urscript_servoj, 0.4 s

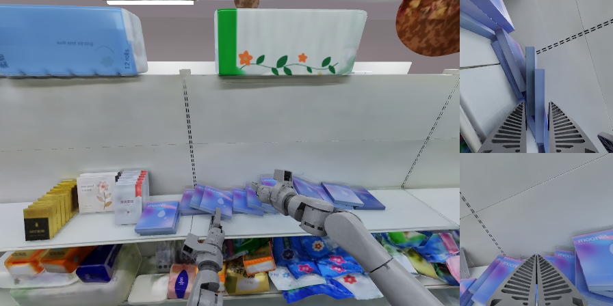R joints -68 -28 -15 -116 58 -33 -20, 529 -86 169, 86 36 -35, 23 -90 -36, 0. L joints 76 9 39 -79 -82 -39 -6, 475 74 50, 100 -4 -8, 6 -37 93, 44. Base. Camera -109 25 649, 89 -2 -46, -2 -100 0
servoj([-1.1922, -0.4944, -0.2666, -2.0185, 1.0070, -0.5762, -0.3408]) # right
rq_move(255) # right
servoj([1.3193, 0.1517, 0.6842, -1.3774, -1.4361, -0.6728, -0.0997]) # left
rq_move(163) # left
set_base([0.000, 0.000, 0.0000])

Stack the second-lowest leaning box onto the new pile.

servoj([1.2976, 0.1444, 0.6799, -1.3583, -1.4477, -0.6607, -0.1078]) # left
rq_move(255) # left
set_base([0.000, 0.000, -0.0002])
